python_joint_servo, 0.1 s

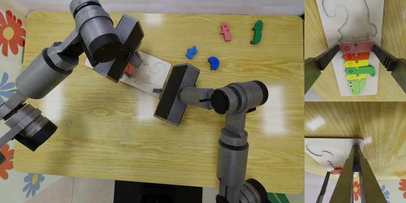R joints 120 -120 -91 -80 -1 99 122, 366 23 20, 14 45 -88, -95 31 1, 0. L joints -134 -102 141 -74 -33 106 58, 444 104 40, -5 -9 -99, -90 43 0, 66. Camera 294 -5 626, 6 6 -100, 6 -100 -6
right.servo_j([2.098, -2.087, -1.585, -1.394, -0.015, 1.720, 2.125])
right.gripper.move(0.000)
left.servo_j([-2.333, -1.784, 2.461, -1.283, -0.577, 1.853, 1.004])
left.gripper.move(0.066)

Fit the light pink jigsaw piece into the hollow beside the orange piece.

right.servo_j([2.109, -2.086, -1.585, -1.380, -0.020, 1.727, 2.127])
left.servo_j([-2.329, -1.777, 2.460, -1.287, -0.576, 1.850, 1.008])
left.gripper.move(0.055)
